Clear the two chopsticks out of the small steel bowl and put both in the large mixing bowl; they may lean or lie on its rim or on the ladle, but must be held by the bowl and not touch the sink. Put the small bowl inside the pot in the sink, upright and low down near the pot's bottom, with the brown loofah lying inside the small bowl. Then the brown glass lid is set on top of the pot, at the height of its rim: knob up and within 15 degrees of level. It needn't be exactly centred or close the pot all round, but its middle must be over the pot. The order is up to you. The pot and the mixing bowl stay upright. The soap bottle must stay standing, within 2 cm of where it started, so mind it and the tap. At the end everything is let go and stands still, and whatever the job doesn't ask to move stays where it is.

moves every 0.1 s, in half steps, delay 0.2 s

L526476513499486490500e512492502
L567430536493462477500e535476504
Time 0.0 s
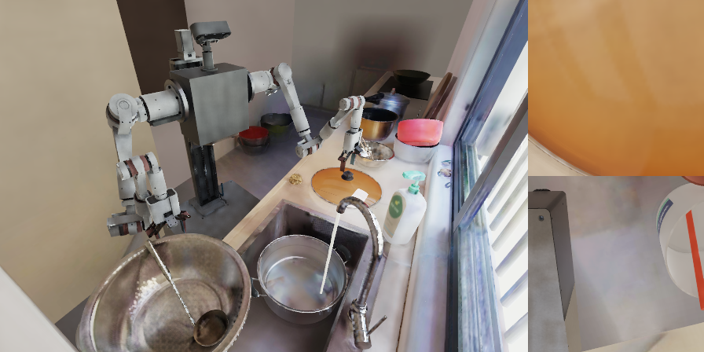C534 R421672405497600503425500434079e388668422 L599667510502600498426500432078e566655553

L572420541490458473500e539472505
L535458520494480487500e521486503
L504494501
L497504496
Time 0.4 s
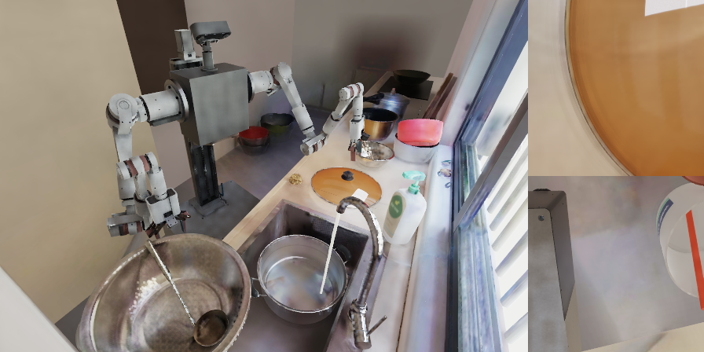C534 R421672405497600503425500434079e388668422 L610654517517598496444506417078e572651553

L496504497
L496504497
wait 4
L509496505498494500500e502498500
L531488522496472499500e508492499
L560476545492444497500e514486498
L580466568487420496500e520478495
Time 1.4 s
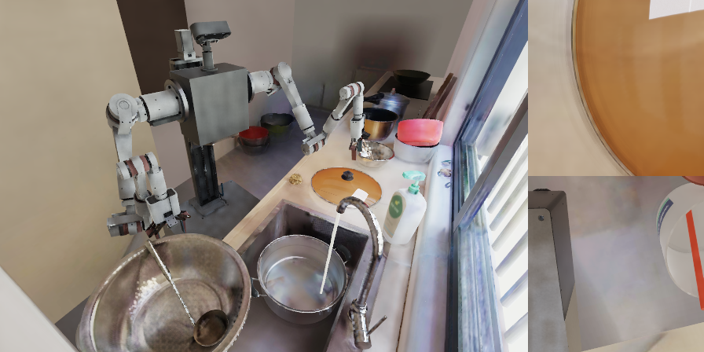C534 R421672405497600503425500434079e388668422 L612654518518598496449506414078e572650553

L589462593483402496500e524472495
L586462614480388499500e528468494
L573466630480378503500e529462492
L555476640481376507500e529460492
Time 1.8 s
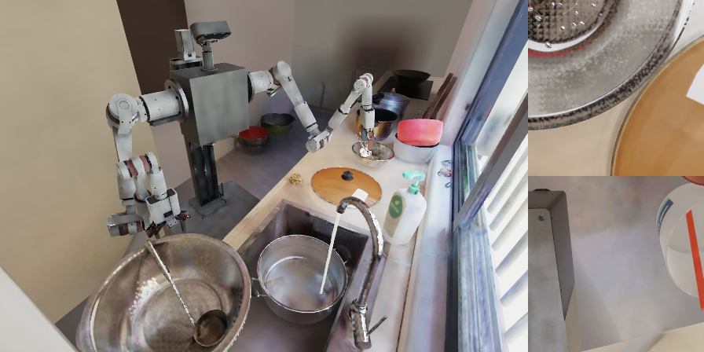C534 R421672405497600503425500434079e388668422 L628647535522598499511496401078e576646552

L530488639481376509500e527460492
L509498630481380513500e523462491
L491508614484392516500e523462491
L478512594488406516500e519466493
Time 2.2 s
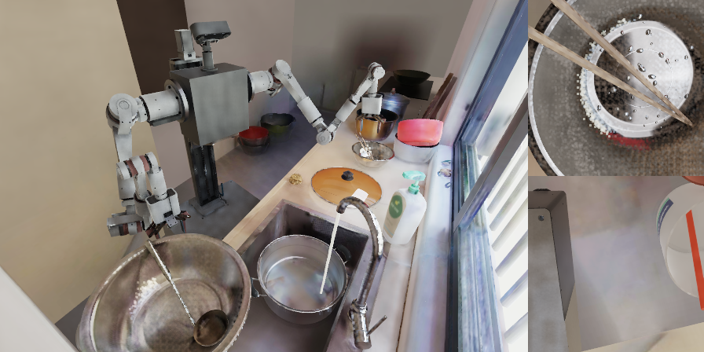C534 R421672405497600503425500434079e388668422 L638643564516599503587488452078e582638551

L473514570490424515500e515472494
L474512548492444513500e512478496
L483508526495468509500e508488497
L495502509499490504500e502496500
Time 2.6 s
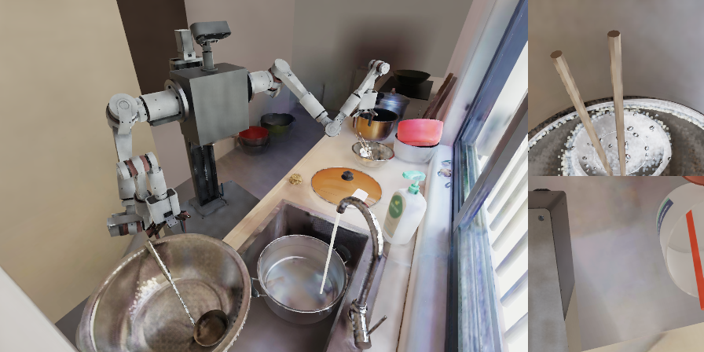C534 R421672405497600503425500434079e388668422 L633646582503600501599497516078e585632550

hold
hold
hold
hold
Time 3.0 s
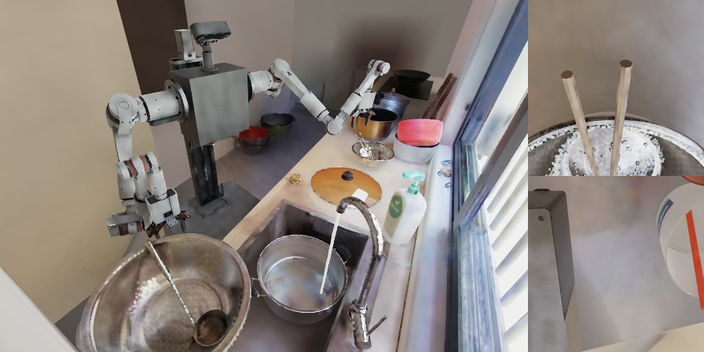C534 R421672405497600503425500434079e388668422 L632646584500600500597500525078e586630549

L497508492500500500484
L496514484500502498484
L495516480500502500488
L498518482500502500500
L498518484
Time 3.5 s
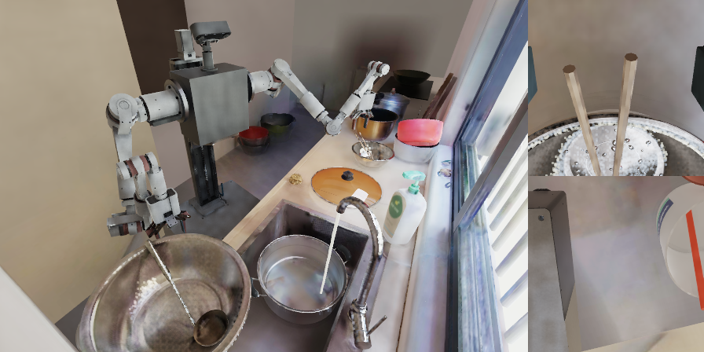C534 R421672405497600503425500434079e388668422 L632648582500600500597500524063e585631548

L498518484
L500520484
L500520484
L500520486
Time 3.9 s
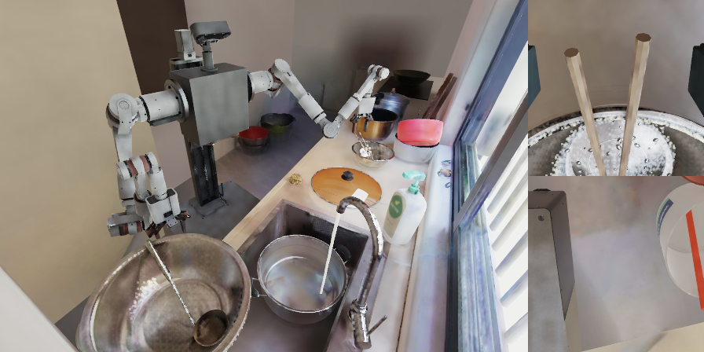C534 R421672405497600503425500434079e388668422 L631651579501600500597499524062e581633545

L502522486
L502522486
L500522488
L501512492500502500460
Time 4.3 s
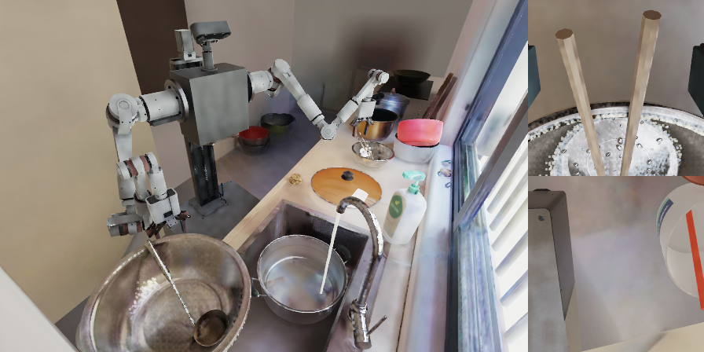C534 R421672405497600503425500434079e388668422 L632656576501600500597499524062e579635543

L500504498500502500460
L500500500500500500460
L500500500500500500467
L500500500500500500482
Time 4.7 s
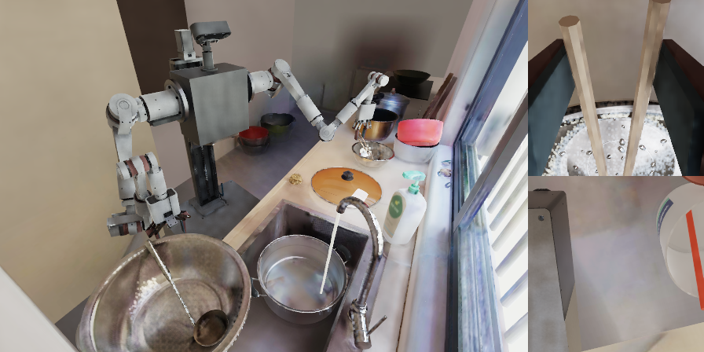C534 R421672405497600503425500434079e388668422 L632658575501600500597499523026e577636543

L500500500500500500490
L500500500500500500491
L500500500500500500492
hold
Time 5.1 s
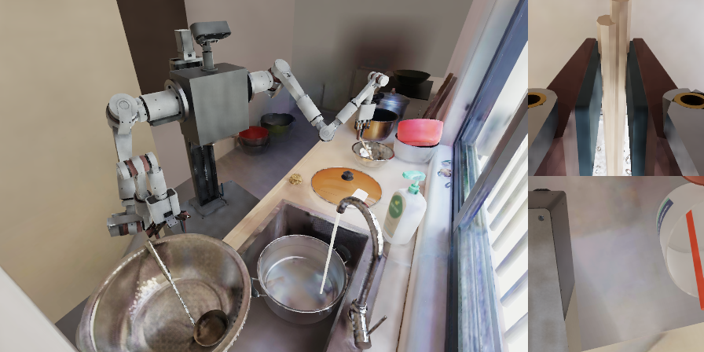C534 R421672405497600503425500434079e388668422 L632658575501600500597499523009e577636543

L500490500
L500482500
L500478498
L500476500
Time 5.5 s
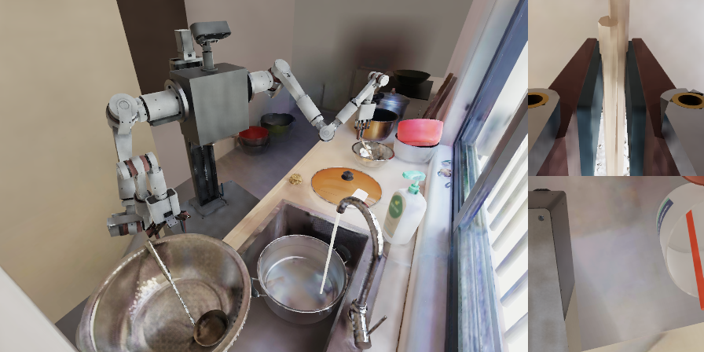C534 R421672405497600503425500434079e388668422 L632657575501600500597499523009e577635543

L502476500
L502478500
L500478500
L500478502500500500493
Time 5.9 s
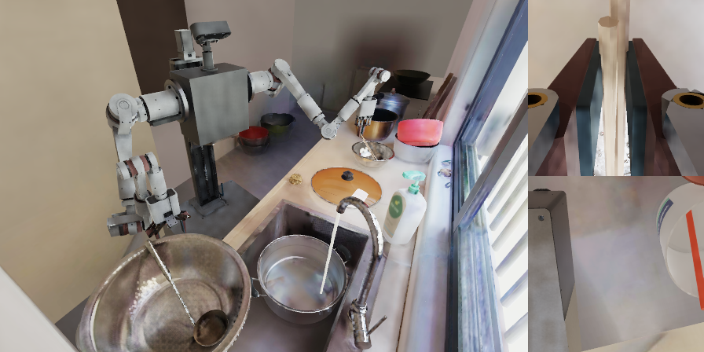C534 R421672405497600503425500434079e388668422 L632652574501600500597499523008e580633543

L502478502500500500493
L502476500500500500493
L500476500
L500478500
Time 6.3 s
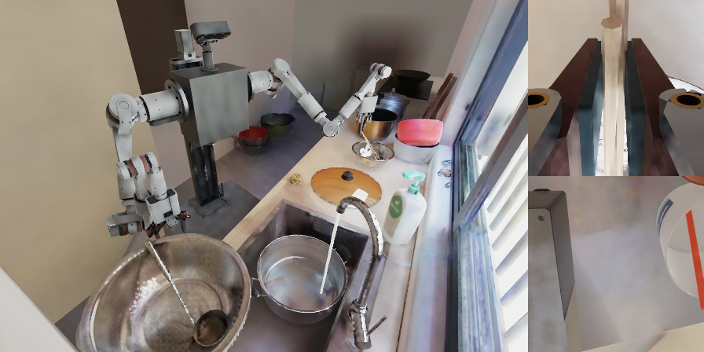C534 R421672405497600503425500434079e388668422 L632648574500600500597500523008e582630543

L500478500
L500476500
L502476500
L502478500
